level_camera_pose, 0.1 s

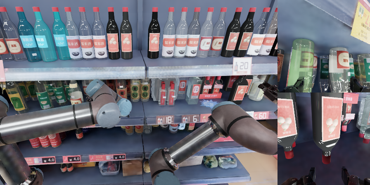R 708 360 781, -54 -37 76, -82 0 -58, 54. L -255 435 751, -63 27 73, -76 1 -65, 87. Camera 538, 0 46 89, 100 0 0
R677590445446463576418500442054 L436609438437527573424501435087

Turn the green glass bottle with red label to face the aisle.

R677590445447463576418500442054 L456606437440525576421500438088
